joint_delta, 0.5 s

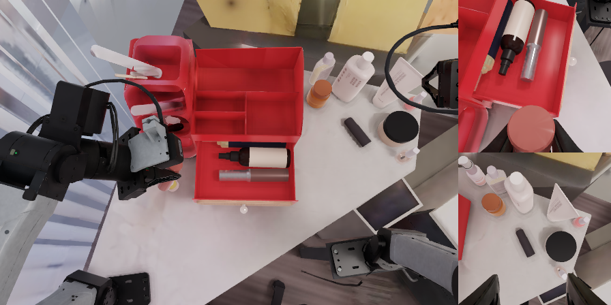R joints -13 77 103 -87 -5 -11, 269 -355 321, 50 -2 -87, -1 -100 2, 49. L joints -23 76 75 -70 40 53, 205 104 237, -1 -69 -72, -99 -8 9, 25. Camera 57 23 798, 28 -4 -96, -14 -99 0

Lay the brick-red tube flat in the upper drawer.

R500500500500500500499 L339640705413378414495
